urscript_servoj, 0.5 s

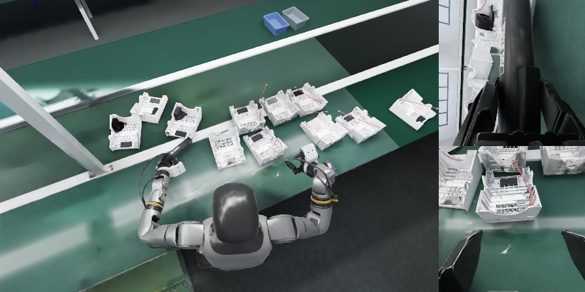R joints -12 -52 -33 -18 18 72 58, 298 -277 164, 72 31 -62, 36 -93 -5, 82. L joints -14 60 -19 5 14 8 -11, 375 266 61, 91 -7 -42, -42 -27 -87, 38. Camera -120 49 1053, 48 -2 -87, -5 -100 -1
servoj([-0.2163, -0.9009, -0.5674, -0.3229, 0.3099, 1.2644, 1.0172]) # right
rq_move(0) # right
servoj([-0.2490, 1.0386, -0.3335, 0.0828, 0.2390, 0.1473, -0.1974]) # left
rq_move(137) # left

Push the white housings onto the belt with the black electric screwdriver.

servoj([-0.6399, 0.8077, -0.4816, 0.4788, 0.3810, 0.2748, -0.2343]) # left
rq_move(255) # left
